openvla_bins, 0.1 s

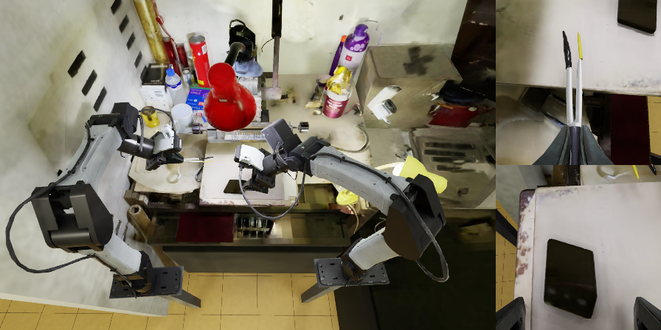R -3 35 783, -67 32 67, 10 -85 51, 72. L -212 -19 803, 69 26 67, 10 89 -44, 8. Camera 855, -2 -53 -85

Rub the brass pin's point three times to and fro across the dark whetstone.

130 125 124 128 128 128 186 122 124 133 128 126 120 0
